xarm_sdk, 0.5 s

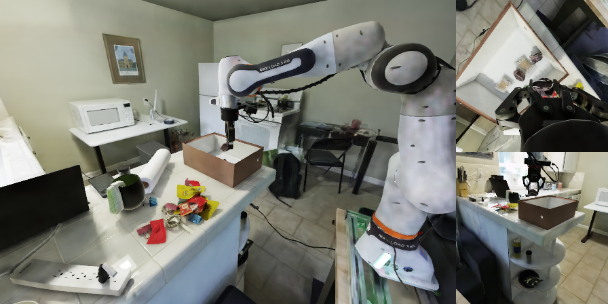R 624 36 168, -3 1 -100, -60 80 2, 55. Camera 262 676 471, 45 -79 -42, -86 -51 2
arm.set_servo_cartesian([624.0, 35.9, 167.8, 178.7, -1.2, -143.2])
arm.set_gripper_position(532)

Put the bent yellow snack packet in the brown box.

arm.set_servo_cartesian([625.6, 39.3, 167.4, 179.8, -0.1, -141.8])
arm.set_gripper_position(850)
